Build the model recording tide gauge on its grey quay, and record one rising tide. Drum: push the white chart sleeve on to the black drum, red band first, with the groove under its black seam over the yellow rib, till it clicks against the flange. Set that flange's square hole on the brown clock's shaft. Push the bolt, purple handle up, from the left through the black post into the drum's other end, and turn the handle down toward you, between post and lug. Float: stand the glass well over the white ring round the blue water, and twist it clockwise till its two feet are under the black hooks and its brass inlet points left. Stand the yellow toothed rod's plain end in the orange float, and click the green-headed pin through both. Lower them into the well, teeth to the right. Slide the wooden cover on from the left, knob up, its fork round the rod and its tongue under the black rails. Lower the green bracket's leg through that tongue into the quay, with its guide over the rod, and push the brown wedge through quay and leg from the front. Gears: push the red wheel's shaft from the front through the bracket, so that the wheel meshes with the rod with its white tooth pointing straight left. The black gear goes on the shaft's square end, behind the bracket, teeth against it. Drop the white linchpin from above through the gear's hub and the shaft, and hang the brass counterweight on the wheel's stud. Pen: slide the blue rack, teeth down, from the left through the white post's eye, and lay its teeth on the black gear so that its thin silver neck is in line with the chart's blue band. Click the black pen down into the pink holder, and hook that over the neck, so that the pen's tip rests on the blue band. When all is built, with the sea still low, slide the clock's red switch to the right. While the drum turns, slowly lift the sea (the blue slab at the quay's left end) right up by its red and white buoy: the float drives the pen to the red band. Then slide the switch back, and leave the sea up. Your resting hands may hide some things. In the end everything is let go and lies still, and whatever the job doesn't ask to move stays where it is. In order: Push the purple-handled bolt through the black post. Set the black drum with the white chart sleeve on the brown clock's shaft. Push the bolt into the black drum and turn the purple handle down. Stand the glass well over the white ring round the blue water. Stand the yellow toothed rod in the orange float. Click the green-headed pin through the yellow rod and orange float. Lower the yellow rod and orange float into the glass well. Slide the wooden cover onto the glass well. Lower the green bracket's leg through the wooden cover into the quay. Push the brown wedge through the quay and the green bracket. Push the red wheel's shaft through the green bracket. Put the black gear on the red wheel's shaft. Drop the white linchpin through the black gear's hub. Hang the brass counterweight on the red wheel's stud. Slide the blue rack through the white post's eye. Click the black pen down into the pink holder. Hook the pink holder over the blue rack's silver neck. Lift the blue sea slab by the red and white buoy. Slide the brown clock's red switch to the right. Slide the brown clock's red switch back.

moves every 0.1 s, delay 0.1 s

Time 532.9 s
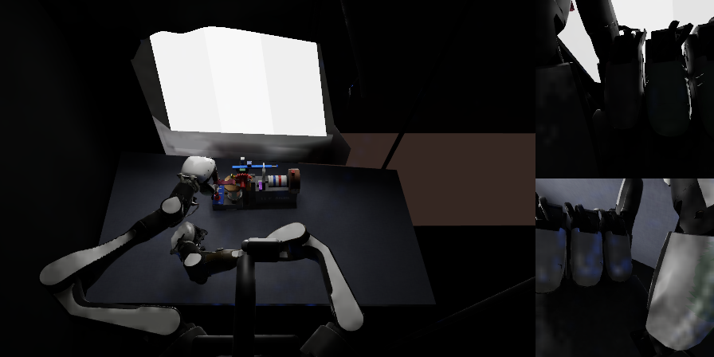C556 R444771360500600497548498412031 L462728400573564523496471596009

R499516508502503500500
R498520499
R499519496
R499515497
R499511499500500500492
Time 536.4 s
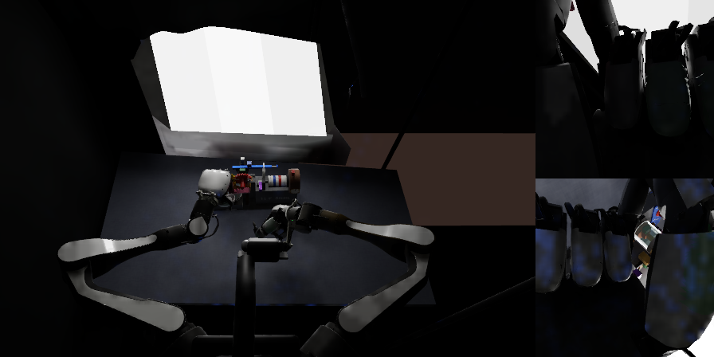C556 R498752365405528488484421441011 L477735394574558534489462592009

R524494505494512504494 L541540465506501489495
R514493510497507502494 L531537469505500489495
R507495509499503500494 L517524481502500494495
R503497505 L508513491
R501499502 L503503498
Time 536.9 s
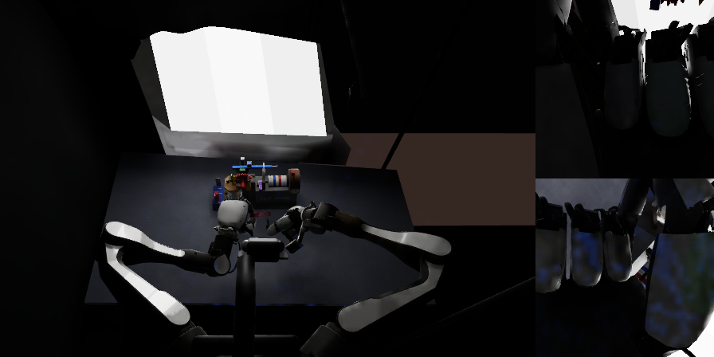C556 R506750366402522501481415450011 L493749380582543537483457588009

hold
hold
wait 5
R500498499499500500494
R499497498497500500494
R498496500
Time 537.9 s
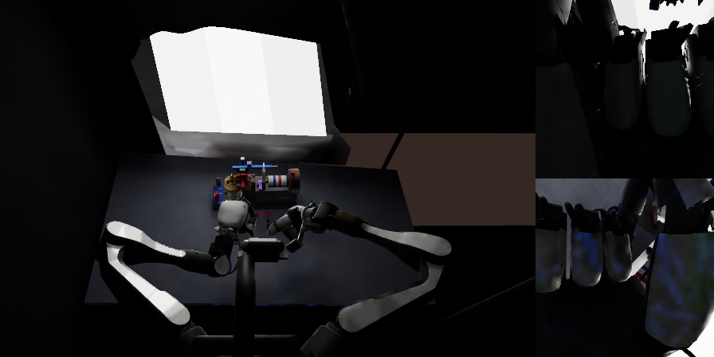C556 R506750366403522501480415451011 L492749381582542538482456588009

R499497503
R499497504
R498497504
R498497505
R498498504
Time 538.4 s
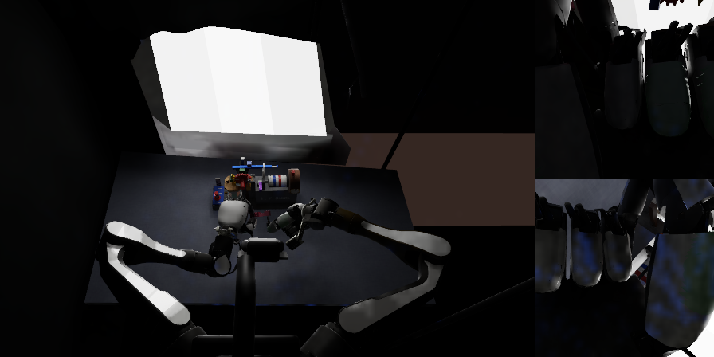C556 R506748368403522501480414453011 L492749381582542538482456588009

R499499502
hold
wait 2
R499499502
R499498503
R499497504
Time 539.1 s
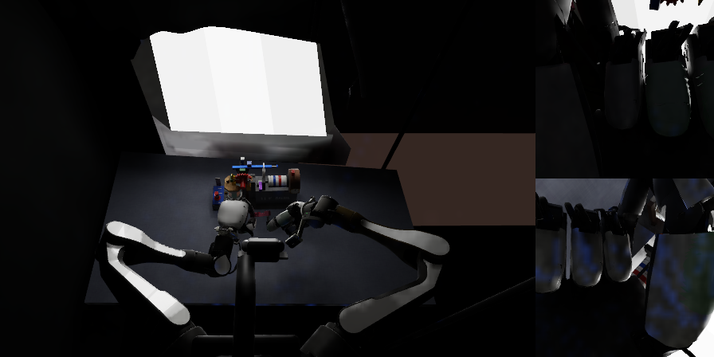C556 R506748369403523501480414453011 L492749381582542538482456588009

R499497505
R499497505
R499498505
R499498505
R499497506
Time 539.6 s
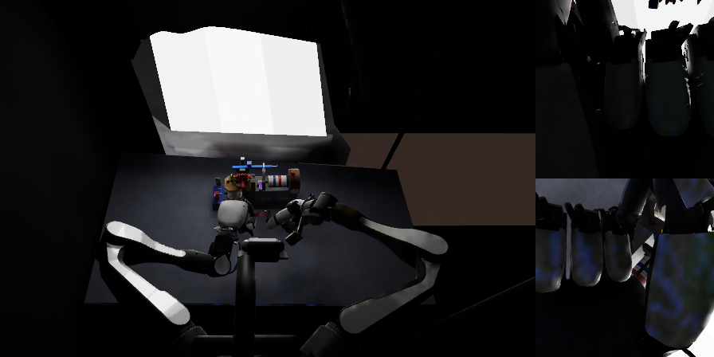C556 R505747370403523499480414453011 L492749381582542539481456588009

R499496506
R499496507
R499496507
R499496507
R499496507
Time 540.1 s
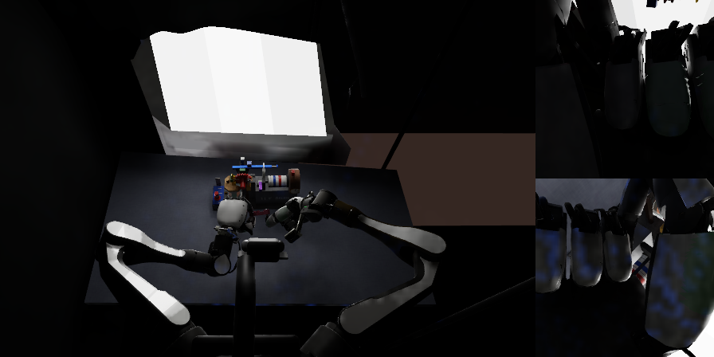C556 R505746372403523499480414453011 L492749382582542539481455587009

R499496507
R500497505
R500498504
R500498504
R499498504
R499498503
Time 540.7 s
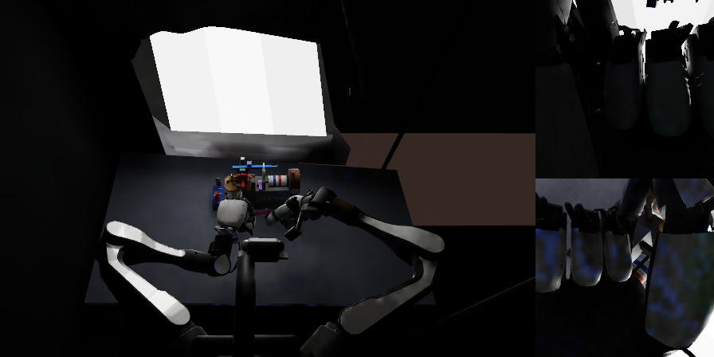C556 R505745373403523499480414453011 L492749382582542539481455587009

R500498502
hold
hold
R501501498
R502502496
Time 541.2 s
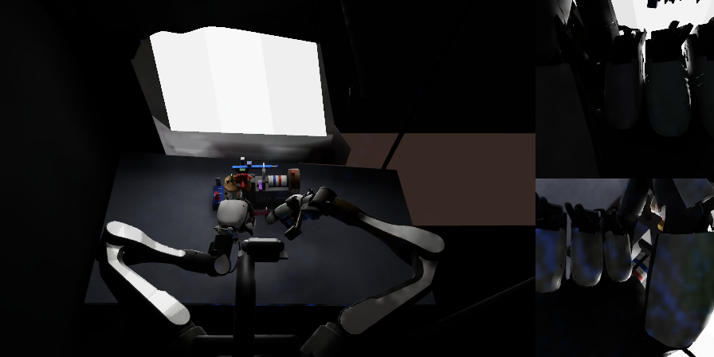C556 R505745374403523499480414453011 L492749381582542539481455587009

R502504494
R502505493
R502505493
R502506491
R501505492 L498499502
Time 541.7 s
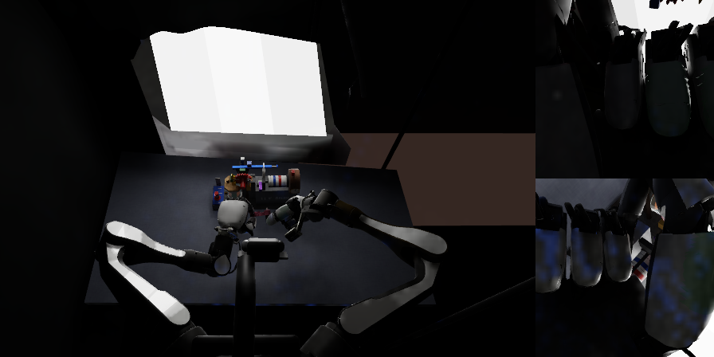C556 R505745373402521501481414452011 L492749381582542538482456588009

R501504494 L498499502
R501503495 L498499502
R500503495 L499499502
R501504495 L499499502
R501504495
R500503496
R500502496
